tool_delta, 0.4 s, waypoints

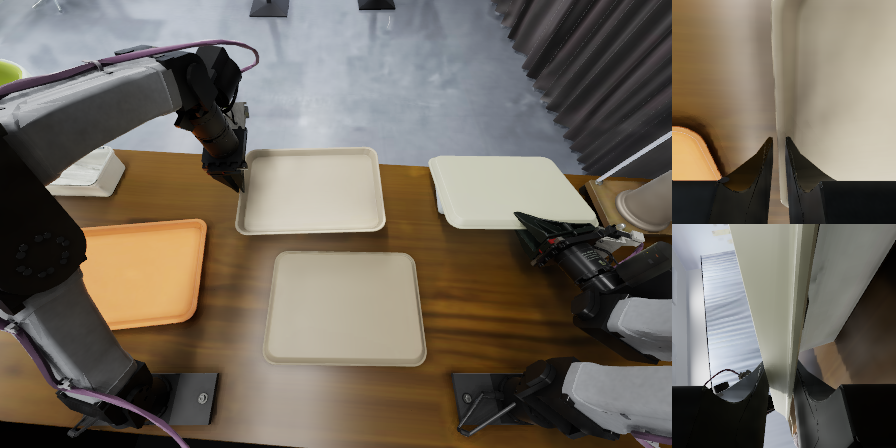R 367 463 250, -22 22 95, -1 97 -23, 16. L -203 466 333, 2 99 16, 100 -3 3, 9. Camera 552, 0 89 46, 100 0 0

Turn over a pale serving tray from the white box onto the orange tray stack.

R500454504511501499484 L505535537503499498491
